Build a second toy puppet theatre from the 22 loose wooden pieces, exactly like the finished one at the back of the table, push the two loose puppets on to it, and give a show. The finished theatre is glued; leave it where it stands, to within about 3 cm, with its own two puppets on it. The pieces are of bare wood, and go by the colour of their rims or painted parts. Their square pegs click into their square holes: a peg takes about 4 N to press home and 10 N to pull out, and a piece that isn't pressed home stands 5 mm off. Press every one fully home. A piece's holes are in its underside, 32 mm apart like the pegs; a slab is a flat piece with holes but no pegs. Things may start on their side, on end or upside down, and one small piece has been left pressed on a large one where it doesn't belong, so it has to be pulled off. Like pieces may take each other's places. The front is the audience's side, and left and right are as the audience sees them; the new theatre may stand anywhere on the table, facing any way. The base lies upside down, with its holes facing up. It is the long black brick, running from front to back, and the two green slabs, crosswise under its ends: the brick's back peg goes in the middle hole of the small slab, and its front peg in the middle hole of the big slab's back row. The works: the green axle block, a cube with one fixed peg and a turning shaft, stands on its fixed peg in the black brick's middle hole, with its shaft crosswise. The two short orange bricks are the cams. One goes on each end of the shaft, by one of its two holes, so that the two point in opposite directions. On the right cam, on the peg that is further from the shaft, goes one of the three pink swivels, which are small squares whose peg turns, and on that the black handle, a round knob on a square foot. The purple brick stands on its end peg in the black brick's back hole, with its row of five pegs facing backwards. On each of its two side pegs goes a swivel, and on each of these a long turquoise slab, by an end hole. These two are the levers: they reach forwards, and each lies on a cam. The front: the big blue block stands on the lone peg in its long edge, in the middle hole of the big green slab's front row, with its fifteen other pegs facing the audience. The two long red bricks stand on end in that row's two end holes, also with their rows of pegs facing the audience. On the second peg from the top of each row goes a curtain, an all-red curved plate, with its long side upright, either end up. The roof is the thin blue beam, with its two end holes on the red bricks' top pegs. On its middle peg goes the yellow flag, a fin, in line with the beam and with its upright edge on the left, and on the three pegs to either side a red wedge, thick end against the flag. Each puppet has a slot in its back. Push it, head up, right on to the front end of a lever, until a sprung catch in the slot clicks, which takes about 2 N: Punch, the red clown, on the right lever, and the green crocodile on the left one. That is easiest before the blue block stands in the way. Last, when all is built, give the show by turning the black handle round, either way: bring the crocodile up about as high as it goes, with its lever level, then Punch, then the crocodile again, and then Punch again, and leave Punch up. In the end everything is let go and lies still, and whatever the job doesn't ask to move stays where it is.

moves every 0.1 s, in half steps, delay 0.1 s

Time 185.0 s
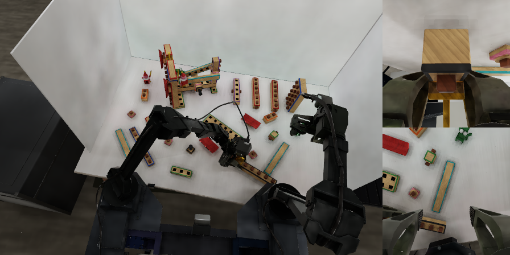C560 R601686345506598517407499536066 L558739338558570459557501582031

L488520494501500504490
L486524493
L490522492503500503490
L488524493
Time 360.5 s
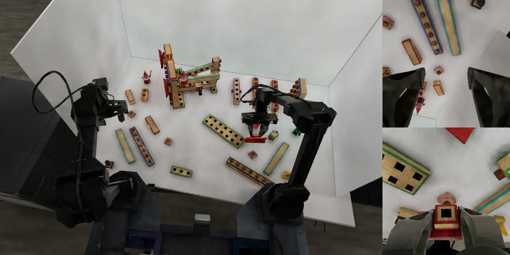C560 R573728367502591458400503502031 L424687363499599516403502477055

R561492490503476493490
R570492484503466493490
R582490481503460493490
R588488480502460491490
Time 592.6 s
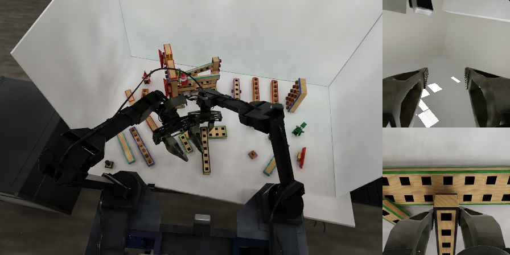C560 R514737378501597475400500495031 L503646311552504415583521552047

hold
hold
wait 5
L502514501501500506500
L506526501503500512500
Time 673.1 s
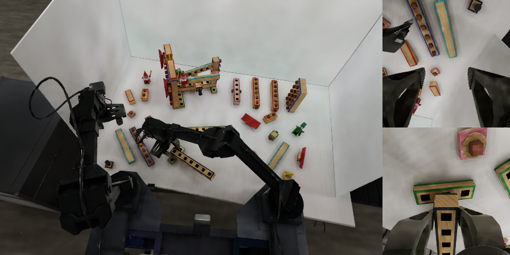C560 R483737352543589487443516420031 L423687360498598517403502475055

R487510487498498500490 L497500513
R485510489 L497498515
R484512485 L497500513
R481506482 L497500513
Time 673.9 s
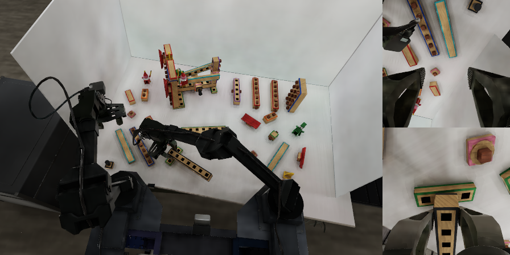C560 R480738351542590487443515419031 L423688360498599517403502475055

R497498495499500504490 L498500509
R497500497498500511490 L499498504
R500502500497500515490
R501504498498500517490 L499498504
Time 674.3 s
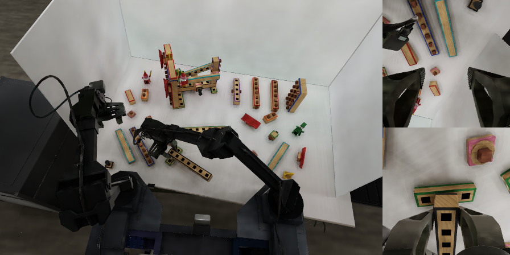C560 R480738351539591486442513419031 L422688361498599517403502475055

R502500500498500517490
R502502500498500517490
R502502500498500517490 L501498504
R501502498497500515490
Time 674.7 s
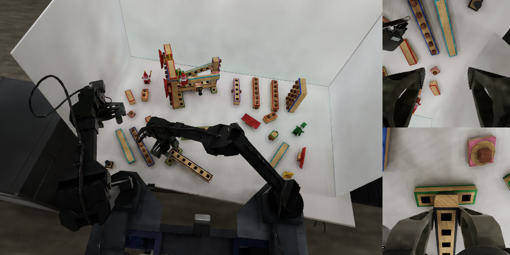C560 R481739351530594485441506419031 L422687361498599517403502475055

R503502497497498513490
R506504499499500513490
R504506499499500513490
R509518496497500505490
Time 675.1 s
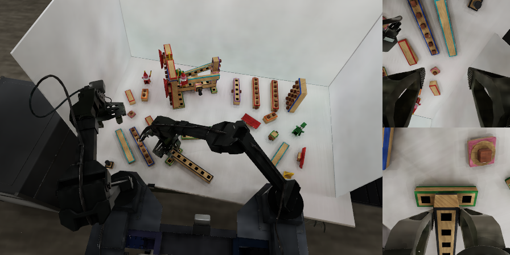C560 R481739351522596485441501419031 L422687361498599517403502475055

R513530493496500499490
R516534490495500495490
R519534492494500493490
R521540491494500493490
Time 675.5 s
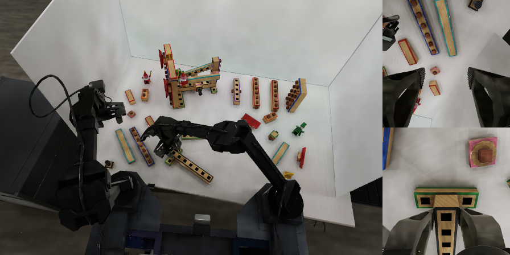C560 R481740351520597484441499419031 L422687361498599517403502475055

R522548489494500491490
R523546493494502491490
R521544491494500491490
R521542491494500491490
R522544489494502491490
R517532492497500495490
R516524498
R513516503497502497490
R510508506500502498490
R509508504
R511512504
R511510504
R509510504
R510510506
R509510504
R512510506
R507508504
R511512504
R509510504
R511510504
R509510504
R509510504
R509510504
R509510504
R509510504
R509510504
R511510504
R509508504
R509510504
R510508506
R509510504
R509510504
R509508504
R509510504
R509510504 L506498509500506500500
R509510504 L514494517500510500500
R509508504 L520490524500514500500
R509510504 L518490523500514500500
R509510504 L518488523502514500500
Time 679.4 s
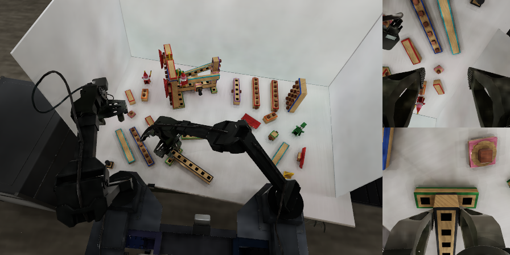C560 R481740351520597484441499419031 L424686364498599517402502479055

R511510502 L518488523502514500500
R509510504 L520484526502514501500
R509510504 L522484526502514501500
R509510504 L522482526502516501500
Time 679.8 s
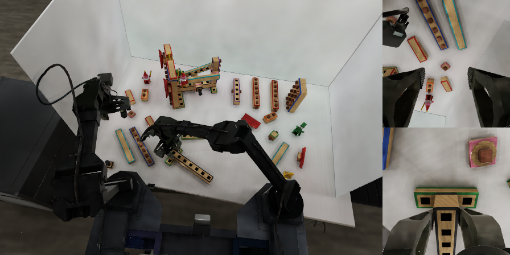C560 R481740351520597484441499419031 L428685368500598517401502487055

R510510506 L520482526502516501500
R509510504 L514488517502510501500
R507502504 L516488517502510501500
R509498504 L519486518502512501500
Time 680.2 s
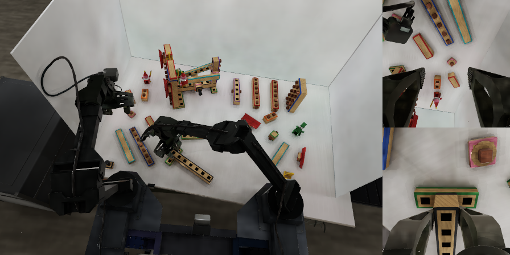C560 R481740351520597484441499419031 L431683371501598518400502494055

R505490505 L524484523502514501500
R505486505 L524486523502514501500
R501482504 L525486521502516501500
R496478501 L524484523504514501500
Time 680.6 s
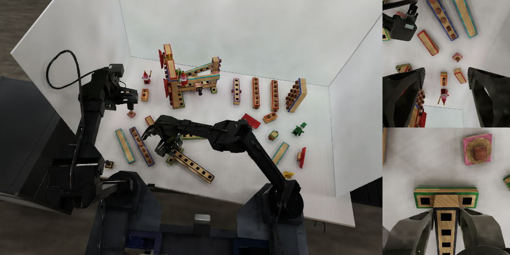C560 R483740352521596483440499420031 L434680375501598519400501501055

R492474500503500503490 L523486521502514501500
R490468502503496503490 L523486521502514501500
R489462505505494503490 L525486521502514501500
R493464504504494501490 L527484520504514501500
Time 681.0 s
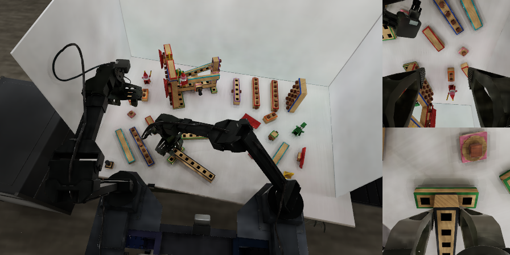C560 R484738352522596483441500419031 L439679379503598520400501509055

R491462504504492501490 L529486518502514501500
R488460503505490503490 L529484518504514501500
R488460501503490503490 L529484520504514501500
R488460501503490503490 L527484518502514501500
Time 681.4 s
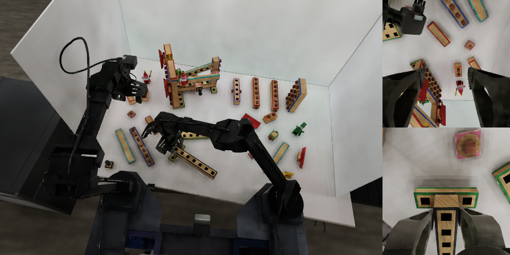C560 R485735353524596485443501418031 L443677382504598521401500516055

R485468499505492503490 L518488514502510501500
R488472501504490501490 L519488512502510501500
R490474500504488501490 L524486513504510499500
R489474498504486499490 L530486514504514499500
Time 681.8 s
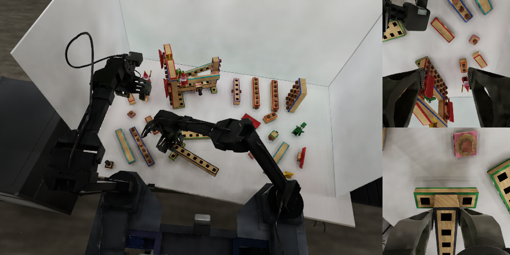C560 R485732354526596487447503415031 L447675384504598521402500522055

R490474500504486499490 L532486515504514499500
R492474500504484499490 L532484515504514501500
R492474500506484499490 L534482515504514501500
R490474502506486499490 L532484513502514501500
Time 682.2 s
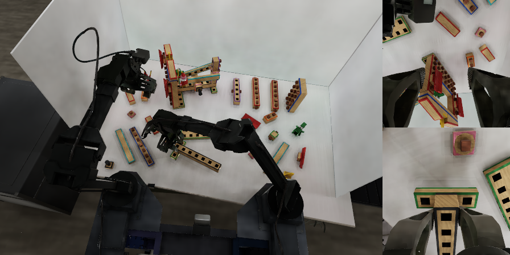C560 R487731355529595489453505412031 L452673387506597522404499529055

R490474500504488499490 L523488511502512501500
R490476500504488499490 L525488511504512499500
R492478500504488499490 L525486511504510499500
R492478500504486499490 L533486511504512501500
